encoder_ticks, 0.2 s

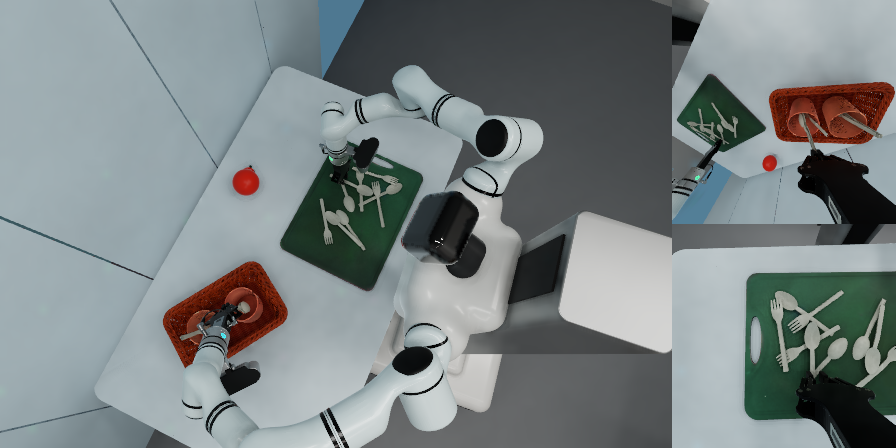R joints 50 93 -137 -46 -104 -68 25, 326 -255 35, -11 1 -99, 9 100 0, 17. L joints -50 -52 157 68 32 41 55, 432 247 214, 30 -46 -84, 64 75 -18, 3. Camera 138 242 1312, 11 -26 -96, -92 -39 0
2621,3104,489,1520,868,1269,2336,17,1484,1451,3837,2821,2408,2510,2674,3

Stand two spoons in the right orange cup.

2619,3114,486,1533,866,1276,2330,17,1495,1428,3840,2815,2411,2492,2681,0
